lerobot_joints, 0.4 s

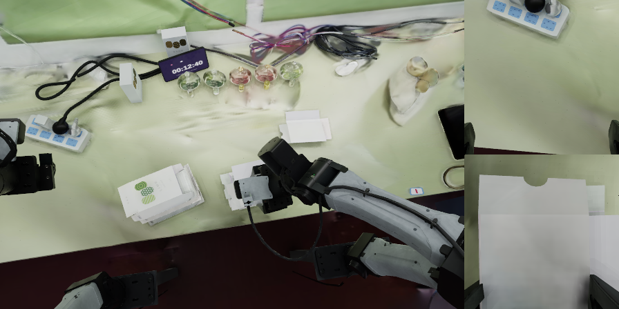R joints 41 80 46 -34 -15 -54, 198 -82 72, 10 43 -89, 98 9 16, 68. L joints 14 72 81 -72 -5 17, 270 393 251, 41 19 -89, 1 -98 -20, 94. Camera 62 3 809, 31 -4 -95, -14 -99 0
{"right_j1.pos": 40.6, "right_j2.pos": 80.3, "right_j3.pos": 45.9, "right_j4.pos": -33.7, "right_j5.pos": -15.3, "right_j6.pos": -53.9, "right_grip.pos": 69, "left_j1.pos": 13.8, "left_j2.pos": 72.2, "left_j3.pos": 80.7, "left_j4.pos": -71.9, "left_j5.pos": -4.8, "left_j6.pos": 17.4, "left_grip.pos": 96}

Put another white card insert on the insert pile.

{"right_j1.pos": 40.8, "right_j2.pos": 81.6, "right_j3.pos": 43.9, "right_j4.pos": -30.2, "right_j5.pos": -15.5, "right_j6.pos": -54.3, "right_grip.pos": 67, "left_j1.pos": 13.8, "left_j2.pos": 72.2, "left_j3.pos": 80.7, "left_j4.pos": -71.9, "left_j5.pos": -4.8, "left_j6.pos": 17.4, "left_grip.pos": 97}
